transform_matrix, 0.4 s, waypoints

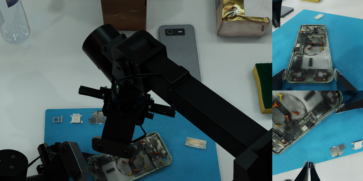R 376 -1 51, 8 5 -100, 25 97 7, 4. L 275 52 13, 38 -83 -41, -91 -41 0, 73. Camera 3 0 860, 47 -2 -88, -1 -100 2
right matrix: -0.966 0.249 0.077 0.376 0.253 0.966 0.050 -0.001 -0.062 0.068 -0.996 0.051; gripper: 0.004
left matrix: 0.167 -0.911 0.377 0.275 -0.374 -0.413 -0.831 0.052 0.912 -0.003 -0.410 0.013; gripper: 0.073

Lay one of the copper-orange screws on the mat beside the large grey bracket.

right matrix: -0.996 -0.021 0.082 0.389 -0.016 0.998 0.065 0.022 -0.083 0.063 -0.995 0.035; gripper: 0.000
left matrix: 0.167 -0.911 0.378 0.275 -0.373 -0.413 -0.831 0.052 0.913 -0.002 -0.409 0.013; gripper: 0.061
